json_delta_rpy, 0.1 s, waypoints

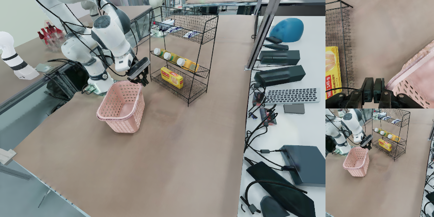R 428 -33 170, 12 26 -96, -43 -86 -28, 0. Camera 845 -544 655, -36 56 -75, 90 42 -12

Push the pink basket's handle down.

{"arm": {"position": {"x": -14.6, "y": -10.5, "z": -0.3}, "rotation": {"roll": 0.5, "pitch": -0.4, "yaw": 1.2}}}
